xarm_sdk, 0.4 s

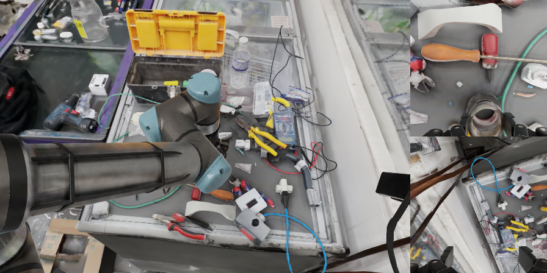R 378 -223 427, 48 1 -88, -1 100 1, 88. L 519 156 49, 0 0 -100, -26 96 0, 50. Camera 145 -6 768, 51 22 -83, 40 -92 0
right.set_servo_cartesian([378.3, -222.8, 427.1, 179.7, 28.7, -179.5])
right.set_gripper_position(850)
left.set_servo_cartesian([519.2, 156.2, 48.6, 179.9, 0.1, -164.8])
left.set_gripper_position(482)

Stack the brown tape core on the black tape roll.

right.set_servo_cartesian([378.3, -222.9, 427.2, 179.7, 28.7, -179.5])
left.set_servo_cartesian([519.1, 156.3, 30.5, 179.9, 0.1, -164.9])
left.set_gripper_position(91)
